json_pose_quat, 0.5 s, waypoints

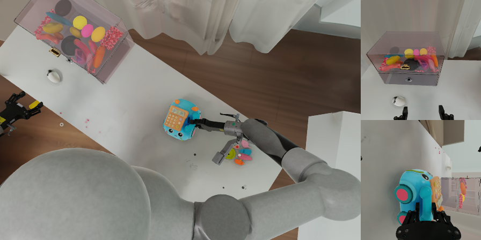R 269 -168 106, 5 88 -47, 22 45 87, 27. L 265 427 256, 75 -32 -57, -40 -92 0, 69. Camera 167 -120 1123, 11 1 -99, 12 -99 0
{"right": {"position": [0.269, -0.168, 0.106], "rotation": [0.035, -0.110, -0.850, -0.513], "gripper": 0.027}, "left": {"position": [0.265, 0.427, 0.256], "rotation": [0.093, 0.869, -0.180, 0.452], "gripper": 0.069}}

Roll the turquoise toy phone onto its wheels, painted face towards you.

{"right": {"position": [0.266, -0.169, 0.085], "rotation": [0.016, -0.050, -0.838, -0.543], "gripper": 0.000}}
